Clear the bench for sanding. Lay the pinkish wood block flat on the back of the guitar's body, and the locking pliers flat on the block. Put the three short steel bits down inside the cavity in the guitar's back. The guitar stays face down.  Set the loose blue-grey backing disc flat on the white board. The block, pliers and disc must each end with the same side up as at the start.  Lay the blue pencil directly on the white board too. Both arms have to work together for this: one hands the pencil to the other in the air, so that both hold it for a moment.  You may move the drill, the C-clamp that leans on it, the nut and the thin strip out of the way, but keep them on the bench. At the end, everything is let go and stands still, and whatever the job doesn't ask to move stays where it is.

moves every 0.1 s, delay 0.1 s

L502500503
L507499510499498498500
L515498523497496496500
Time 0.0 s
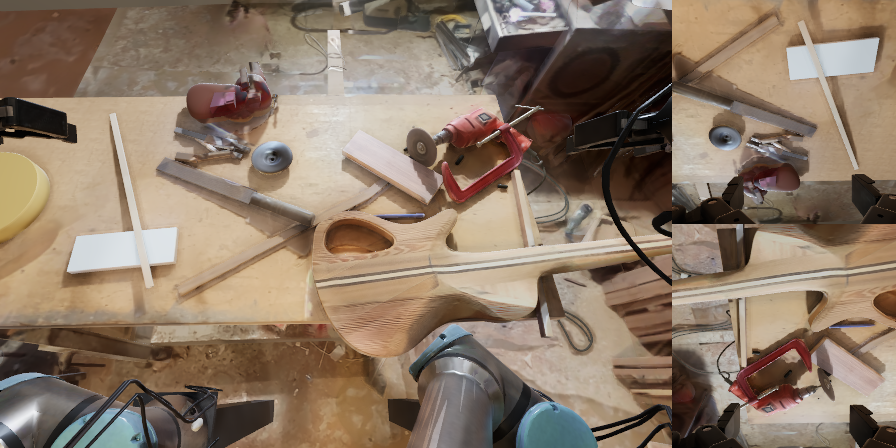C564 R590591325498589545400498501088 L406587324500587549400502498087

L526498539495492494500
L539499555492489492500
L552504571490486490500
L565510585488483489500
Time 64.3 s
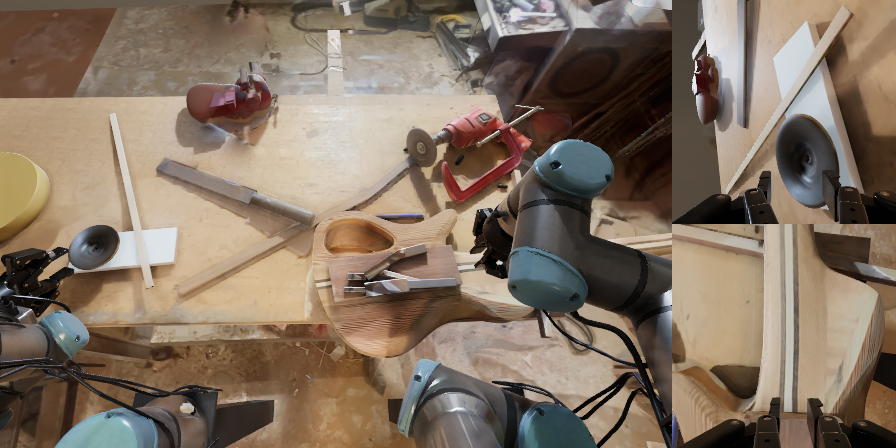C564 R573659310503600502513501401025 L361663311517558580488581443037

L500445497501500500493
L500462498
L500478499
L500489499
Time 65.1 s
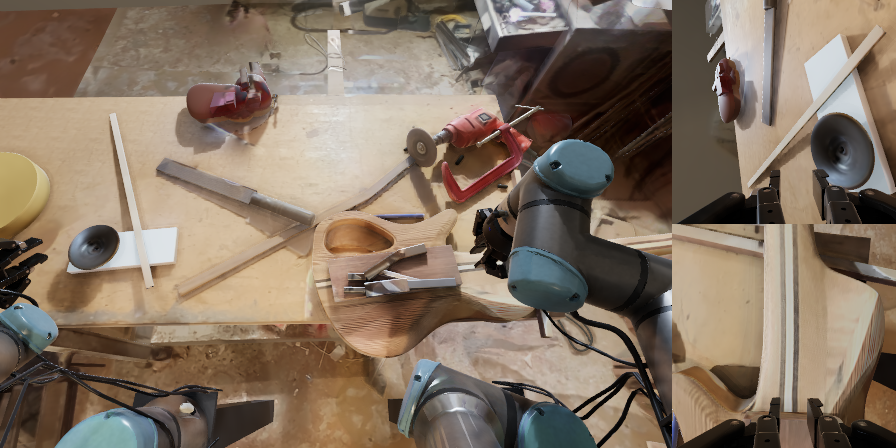C564 R573659310503600502513501401025 L361649311517557580488582444030

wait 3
R502499505
R509496519499502501500
R520493540499504502500
R535492566499507503500
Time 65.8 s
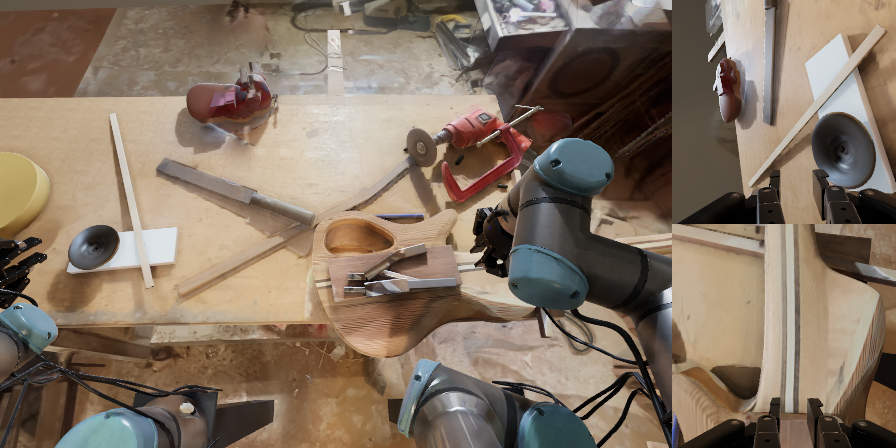C564 R574658312503600501513501401025 L361649311517557580488582444030

R550495589499510504500
R565503608500512505500
R555506588500510504500
R563516594500511505500
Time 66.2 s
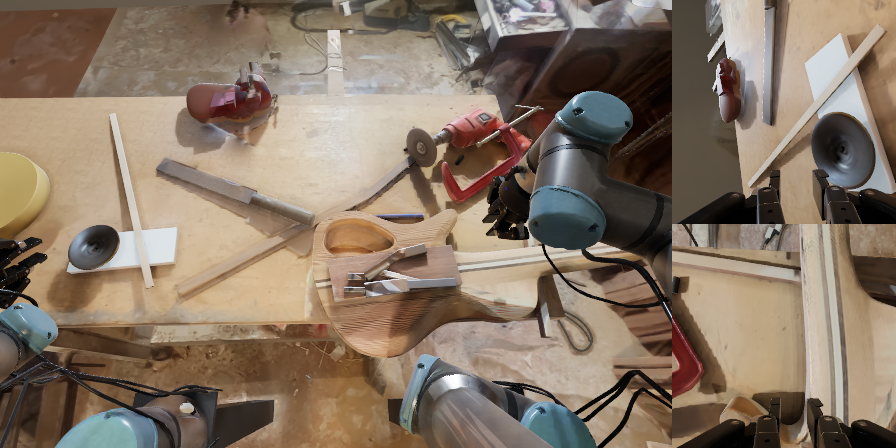C564 R586657333499600500505500400025 L361649311517557580488582444030

R570528596500511505500
R578539600500512506500
R563535578500509504500
R562540572500509504500
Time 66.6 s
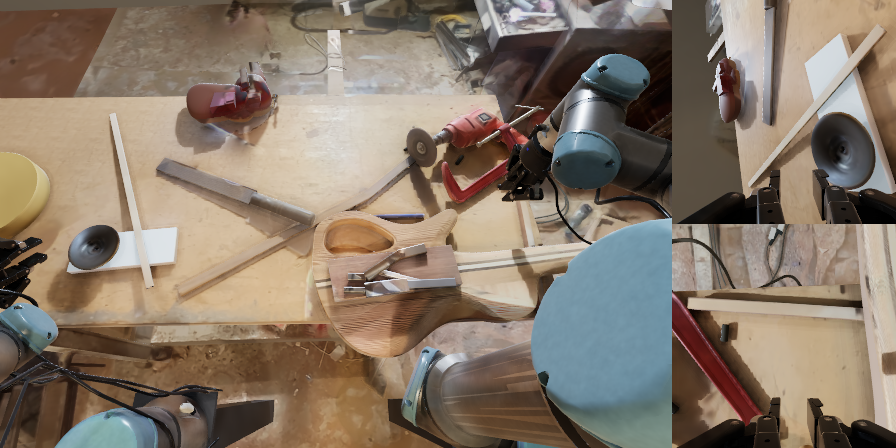C564 R603665357495600500495500400025 L361649311517557580488582444030

R554540560500508503500
R545535548500506503500
R532526533500505502500
R520517520500503501500
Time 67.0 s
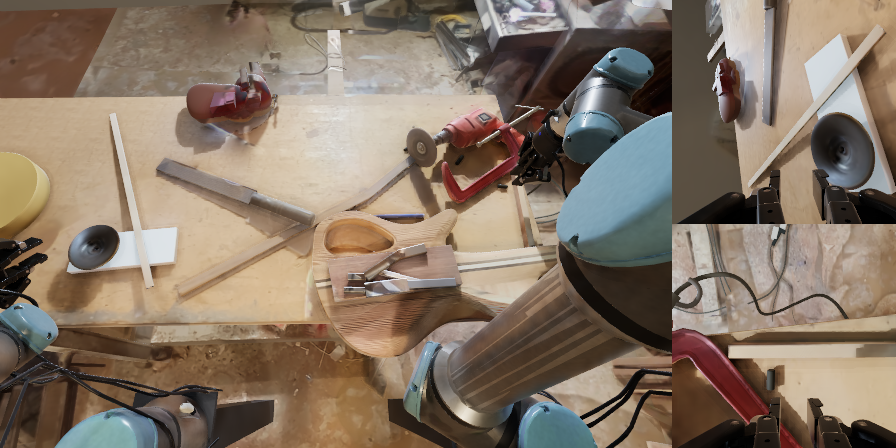C564 R614673369492600501489500401025 L361649311517557580488582444030

R511509511
R506504506
R503502503
R502501502
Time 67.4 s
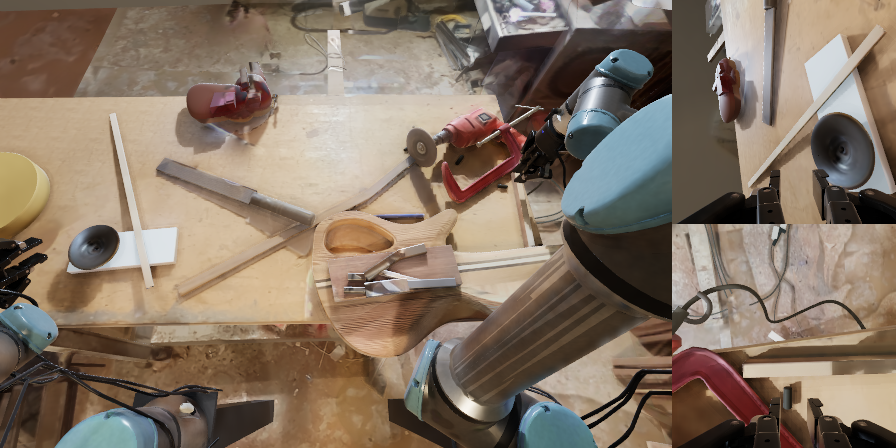C564 R616674371492600501488500401025 L361649311517557580488582444030

hold
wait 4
R499506499
R498512500
R498517499
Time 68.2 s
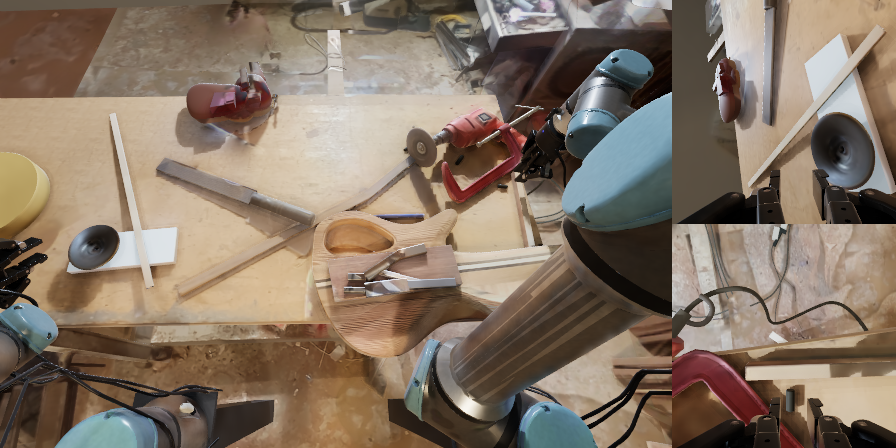C564 R616675372492600501488500401025 L361649311517557580488582444030

R497522499500500499500
R497524499
R497525499
R497520499
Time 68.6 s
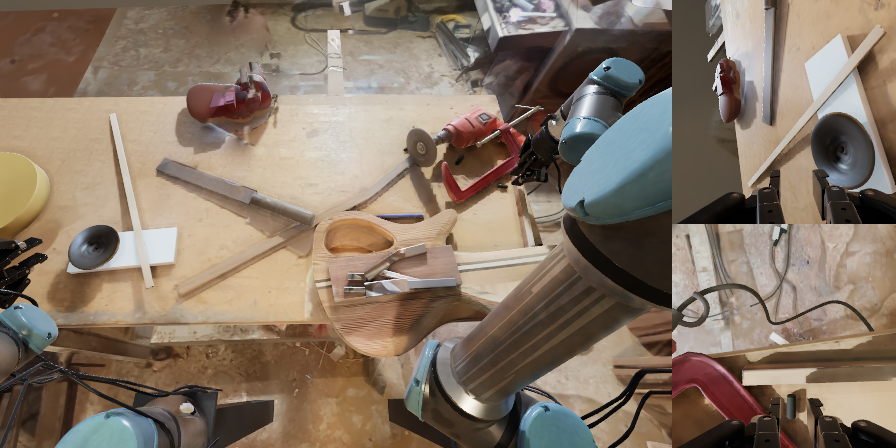C564 R616680372493600501488500401025 L361649311517557580488582444030

R497520499501500499500
R497521500
R497522500
R497519499
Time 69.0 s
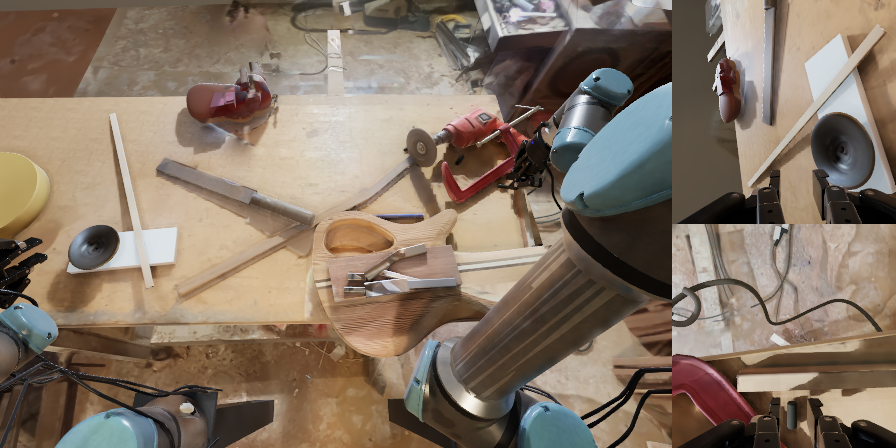C564 R616685372494600502488501401025 L361649311517557580488582444030

R497514499
R498509499500500499475
R498505499500500499475
R498503499500500499475
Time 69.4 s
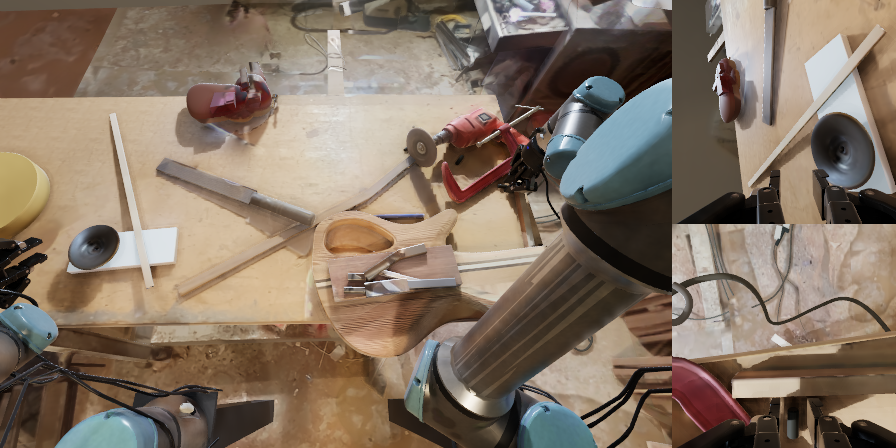C564 R615688372494600503488502401018 L361649311517557580488582444030

R498502499
R499501499500500500490
R499499498500500500492
R499498498499500500492
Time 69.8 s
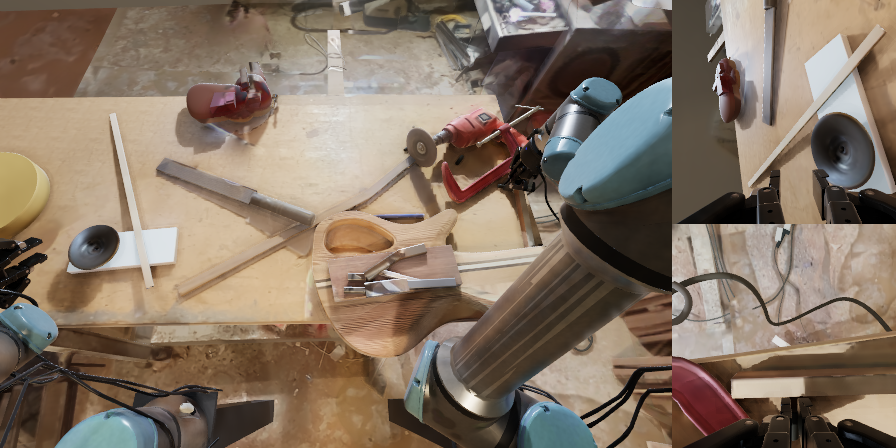C564 R615688372495600503488502401009 L361649311517557580488582444030

R499498498499500500492
R499498499
R499498499
R499498499
hold
R501485499
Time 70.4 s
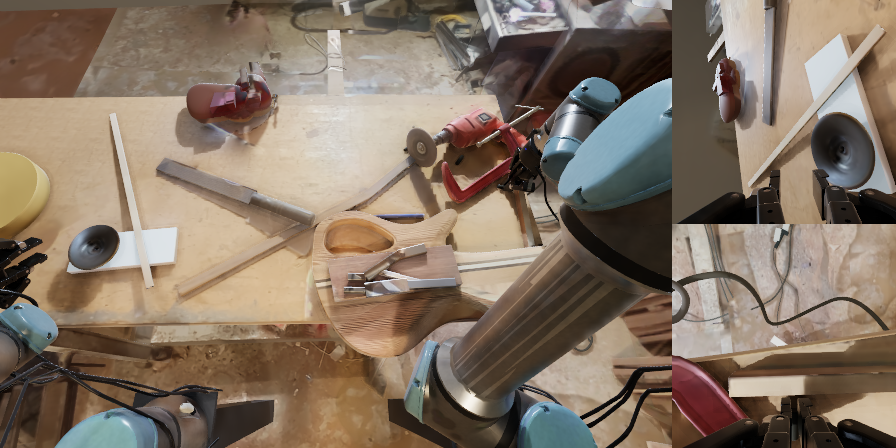C564 R615688371495600502488502401009 L361649311517557580488582444030

R501471499
R500452499
R498436499
R492426496
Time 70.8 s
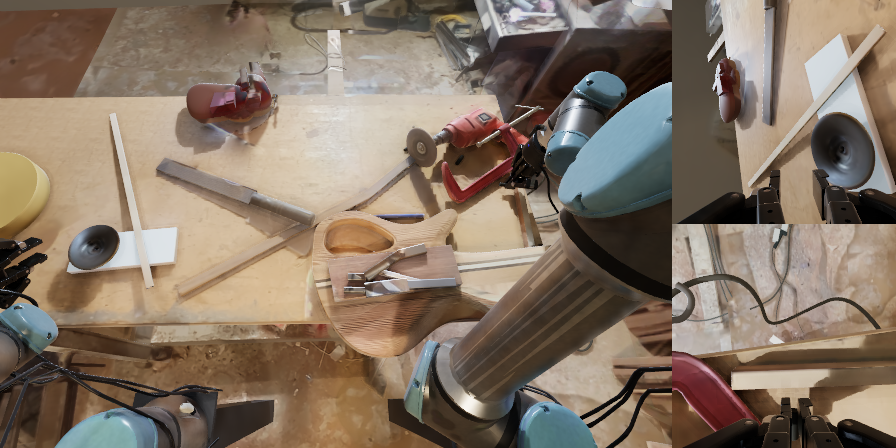C564 R615681371495600502488501401009 L361649311517557580488582444030

R485421494
R480422492
R477425492
R482443493
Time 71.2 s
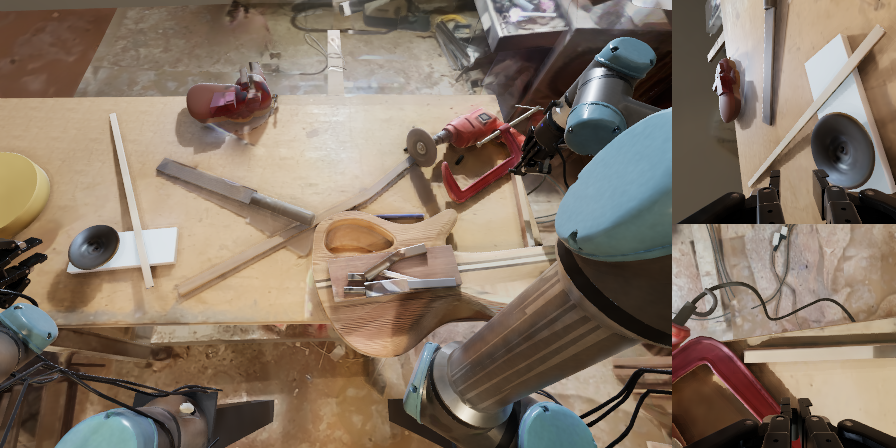C564 R611663369495600502488501401009 L361649311517557580488582444030

R488461495
R493476497
R497486499
R499492500
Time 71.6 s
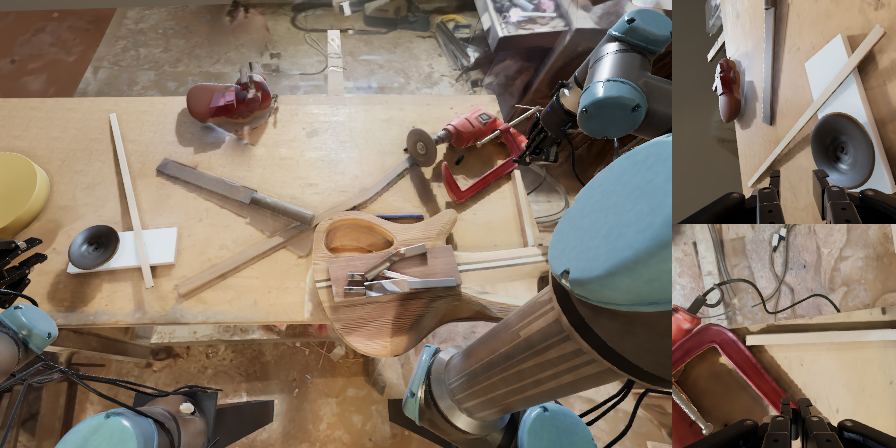C564 R608655368495600502488501401009 L361649311517557580488582444030

R500495500
R500498500
hold
hold
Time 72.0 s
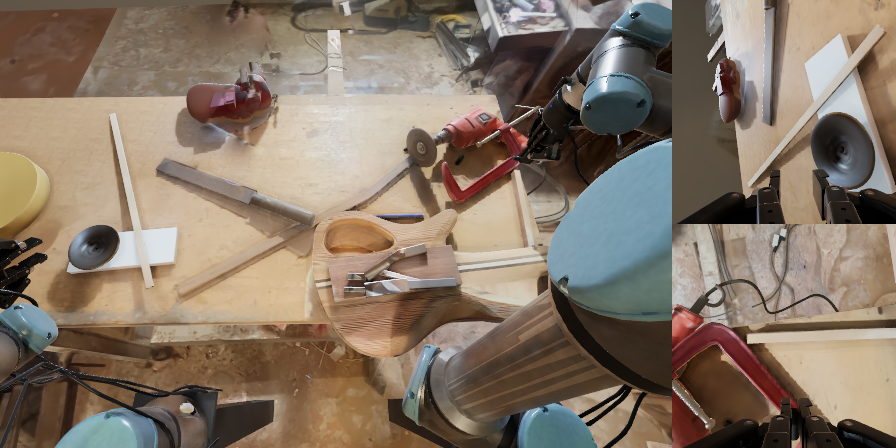C564 R608653368495600502488501401009 L361649311517557580488582444030

hold
hold
hold
hold
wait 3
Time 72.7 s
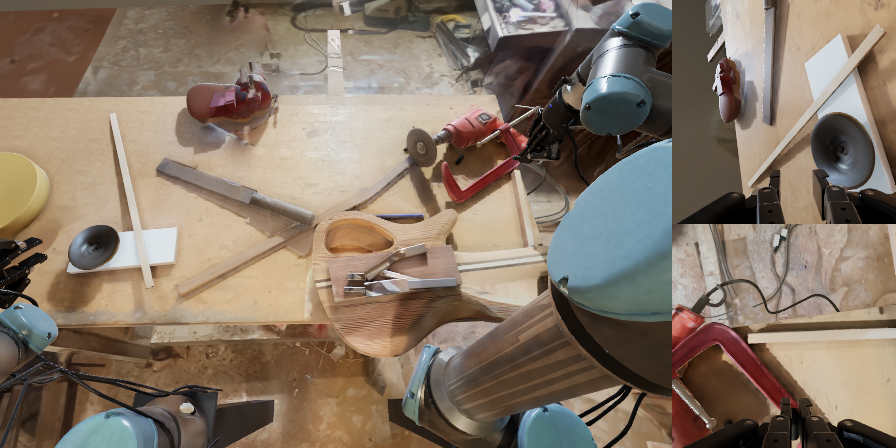C564 R608654368495600502488501401009 L361649311517557580488582444030

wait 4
R492500501500497500492
R470504503500491500492
R436510503500482500492
R397517500500472500492
